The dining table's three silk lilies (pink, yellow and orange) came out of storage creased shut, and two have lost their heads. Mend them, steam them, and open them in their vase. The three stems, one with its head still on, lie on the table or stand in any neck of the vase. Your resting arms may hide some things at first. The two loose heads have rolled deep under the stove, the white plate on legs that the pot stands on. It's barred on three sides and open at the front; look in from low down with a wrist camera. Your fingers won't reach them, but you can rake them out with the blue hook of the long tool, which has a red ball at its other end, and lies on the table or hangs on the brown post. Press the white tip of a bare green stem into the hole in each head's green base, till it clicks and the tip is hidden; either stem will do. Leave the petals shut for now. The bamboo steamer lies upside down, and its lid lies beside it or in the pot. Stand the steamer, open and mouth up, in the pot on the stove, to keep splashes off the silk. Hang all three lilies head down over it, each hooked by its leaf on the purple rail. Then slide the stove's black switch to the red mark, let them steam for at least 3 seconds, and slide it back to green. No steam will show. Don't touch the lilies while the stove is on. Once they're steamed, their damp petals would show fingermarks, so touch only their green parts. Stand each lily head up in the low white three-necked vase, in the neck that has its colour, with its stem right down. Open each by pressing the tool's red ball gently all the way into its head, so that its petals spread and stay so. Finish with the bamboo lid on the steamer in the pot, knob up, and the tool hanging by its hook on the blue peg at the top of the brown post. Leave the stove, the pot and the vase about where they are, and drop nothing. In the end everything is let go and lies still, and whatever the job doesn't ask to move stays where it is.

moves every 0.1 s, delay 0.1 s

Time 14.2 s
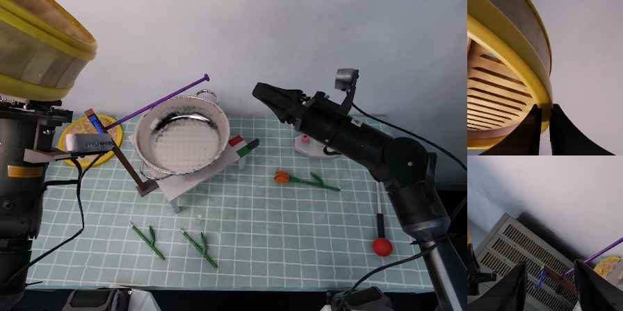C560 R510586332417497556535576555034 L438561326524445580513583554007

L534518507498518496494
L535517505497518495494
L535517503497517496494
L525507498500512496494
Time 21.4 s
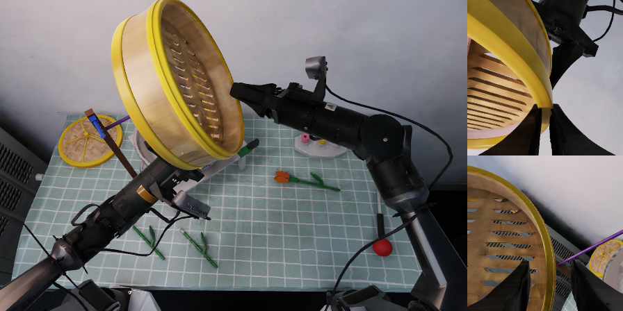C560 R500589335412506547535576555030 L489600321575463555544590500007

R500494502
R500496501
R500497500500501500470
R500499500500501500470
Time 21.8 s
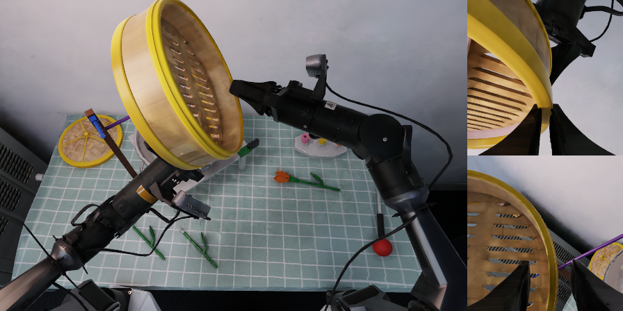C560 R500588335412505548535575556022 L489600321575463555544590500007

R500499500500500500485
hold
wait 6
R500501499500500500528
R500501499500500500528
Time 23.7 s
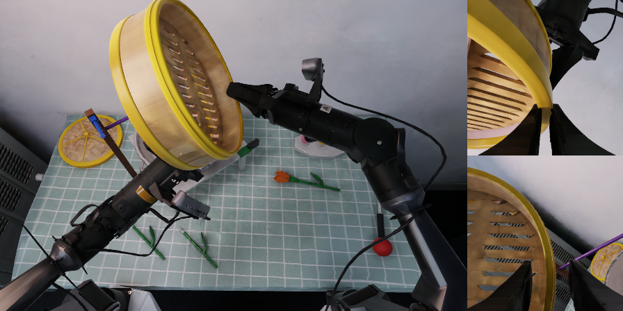C560 R498589335413504549534576555027 L489600321575463555544590501007

R495500503502505506500
R495500503502506506500
R497499502502505504500
R500498502502503502500
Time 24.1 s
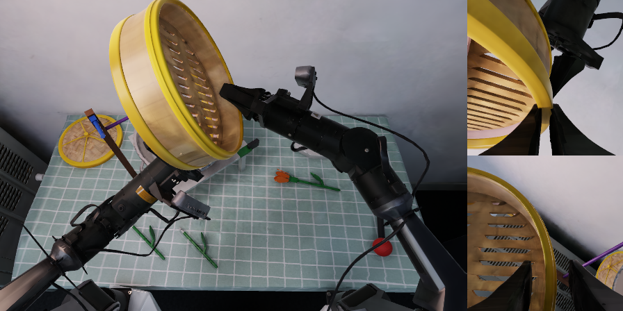C560 R495590336415498552532577555027 L489600321575463555544590501007

R502497502
R502498501
R502498501
R501498500500501500473
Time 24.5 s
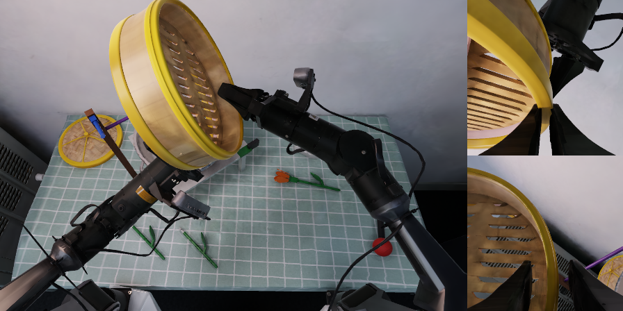C560 R495590336415496553532577556027 L489600321575463555544590501007

R501499500500501500473
R501499501500501500487
R501498500502501499492 L500498499497503496494
R501498500502501499492 L500498499497503496494
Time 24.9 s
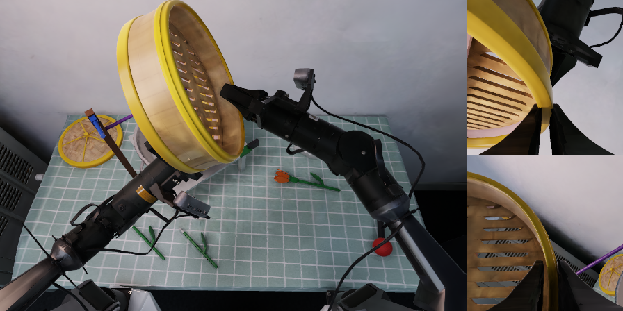C560 R495590336416497554531578554008 L489600321575464555541591505007

R501498500502501499492 L500498499497502496494
R501498500 L501498499497502496494
R501498500 L501498498498502497494
R501498500 L500498499498502497494
R500498500 L500498499498502497494
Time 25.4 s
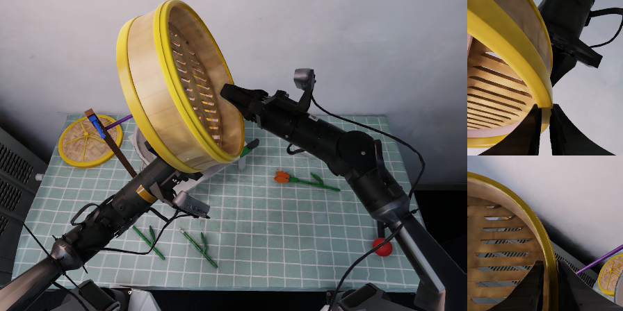C560 R495590336416497554532578554008 L489600321575463555541591504007

L500498499498501497494
hold
hold
hold
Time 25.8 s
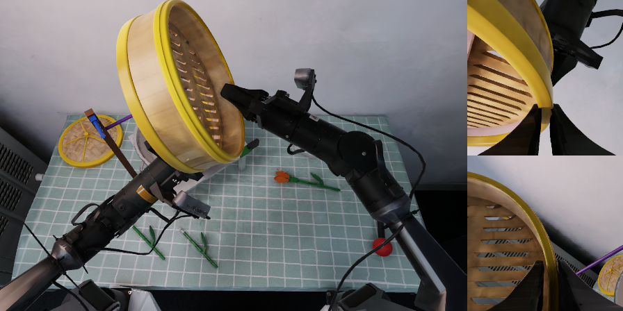C560 R495590336416497554532578554008 L489600321575463555543590503007

hold
L500500499500501500519
L500501499500501500519
L500501499503499503513
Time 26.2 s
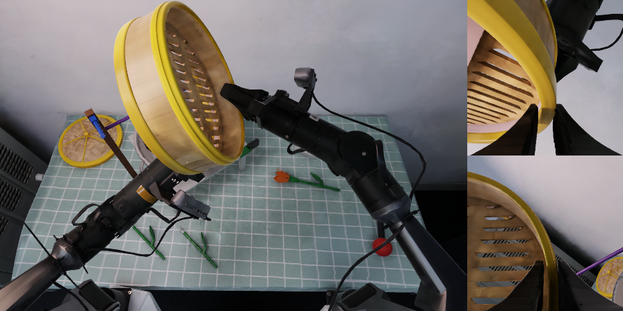C560 R495589335416497554535573559008 L489599321575461554550587493024

R500501501494499504492 L501504501507496508500
R501502501494499504492 L488511496509495509500
R501502501494499504492 L475517492509494510500
R500501501495499503492 L473520491508494510500
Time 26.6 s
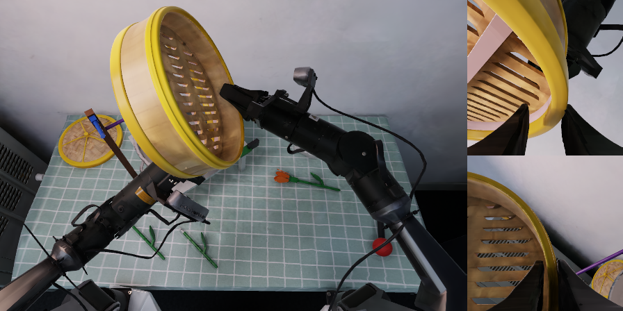C560 R495589335416497554535573558008 L487600320575460553551586492025

R500501500496499502492 L474517489503495509500
L476515488497495508500
R499499497 L483511490490495507500
R499499497 L489509495484494506500
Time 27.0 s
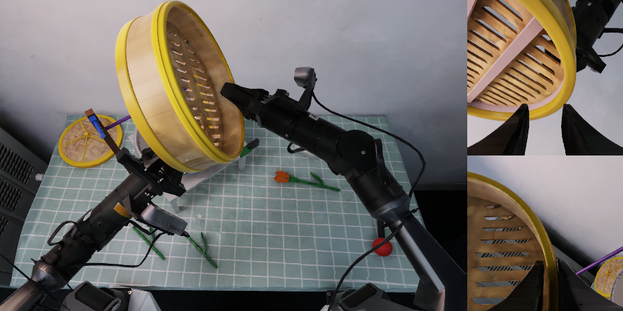C560 R495590336416497555533577555008 L477599313574460554554583487025

R500499498 L493514504481493506500
L493515508481492505500
L493519510481492504500
L492521511482492504500
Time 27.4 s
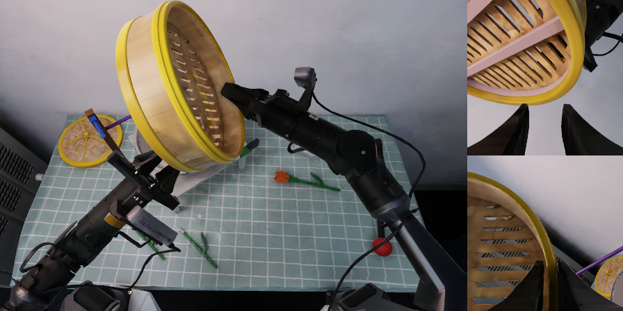C560 R495590336416497555533577555008 L476601312573471562558575468025

L491522512481493503500
L491523512481493503500
L491524510482493503500
L491525510483493504500
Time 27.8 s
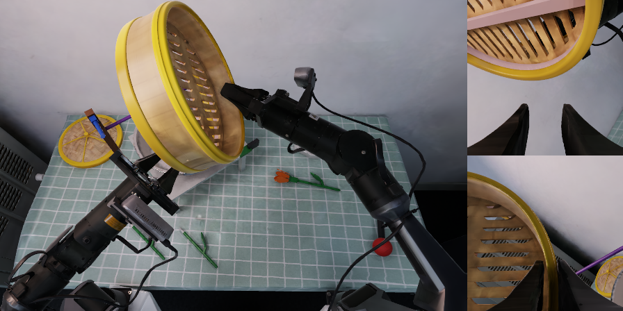C560 R495590336416497554533577555008 L475606314570484570564556448025

L491526509483493504500
L490526509482493504500
L490527508482493504500
L489528507482493504500
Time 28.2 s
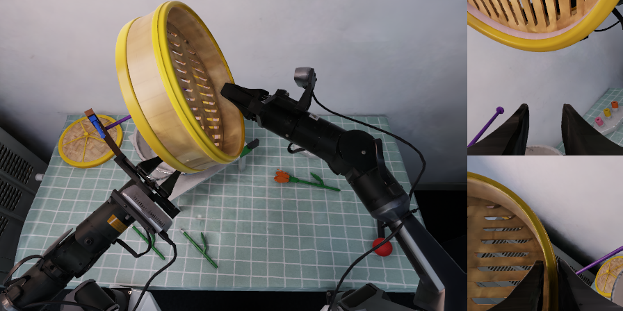C560 R495590336416497554533577555008 L475611315568496573569538439025

L488528506482493504500
L488529505483493504500
R497507506500499493492 L488529503483493505500
R495516512499497485492 L488529501483493505500
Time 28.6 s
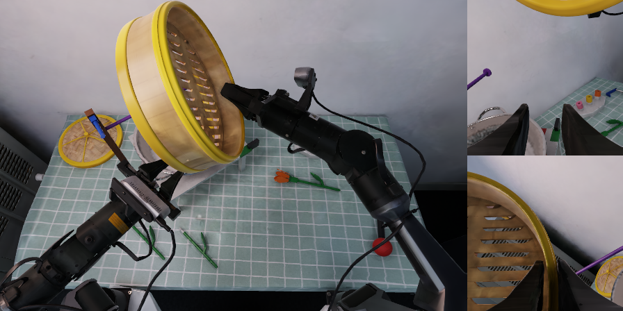C560 R495590336416498554534576555008 L473618315564510576575515435025

R493529515496497479492 L488529499483493506500
R493541516494498477492 L488530498483493506500
R495534512495500483492 L489523499490495508500
R497534512496501484492 L488522498491496509500
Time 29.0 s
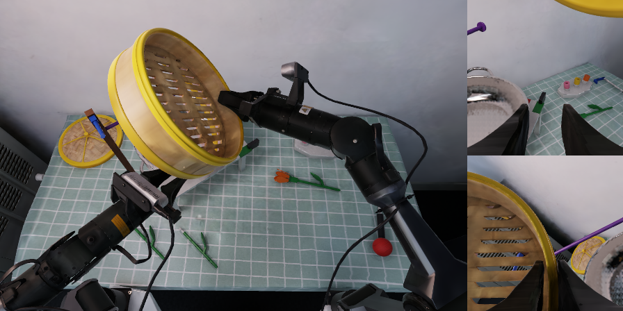C560 R494599339415518550547569555008 L472626314561525575578492439025

R497535511496502484492 L489523496490496509500
R497527509497502487492 L490520496492497509500
R497531509497503485492 L489522494490497509500
R498535510498503483492 L489524492488497509500
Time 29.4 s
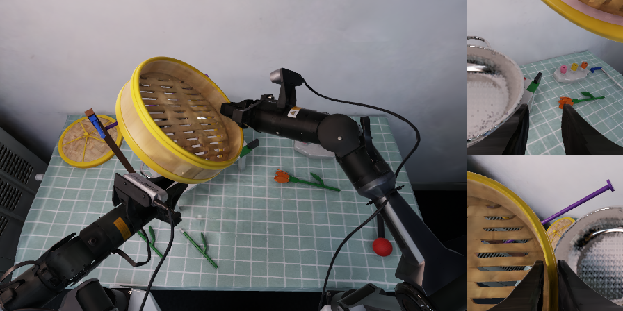C560 R494611342421536550560562550008 L471631312559535573580480444025

R498526509499503487492 L489521493491498510500
R500529511500504485492 L489523490489498509500
R502532512501505482492 L489526487486498509500
R504534514502506479492 L488528482483498509500
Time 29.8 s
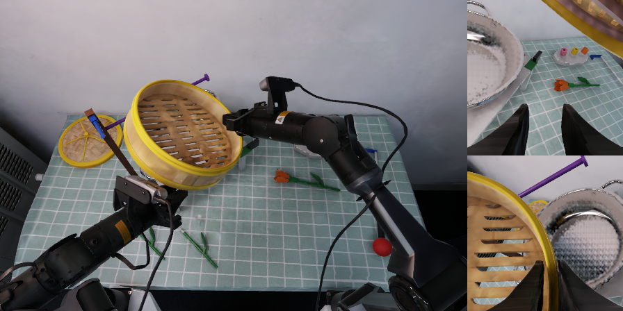C560 R495622344431552550572551547008 L471636308558546568582468452025

R507535516503506478492 L488530479482498509500
R508531517505507478492 L487530477481498509500
R509526518508507479492 L487529475481499510500
R505518525510507479492 L486527472481500510500
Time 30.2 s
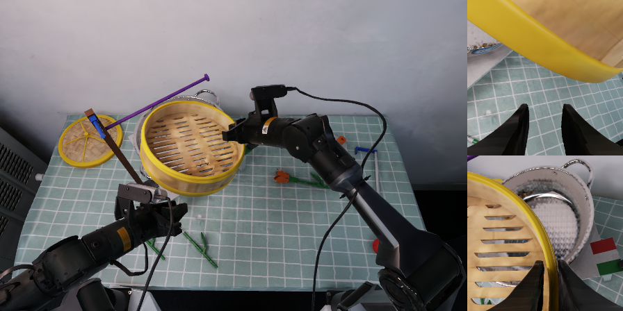C560 R499635347451568554586529542008 L470644301555561557583455468025

R501512532512507480492 L485526470481500511500
R490506539511505485492 L485524471483501511500
R482501542510503491492 L484521473485502512500
R478497539508501495492 L485518477488503511500
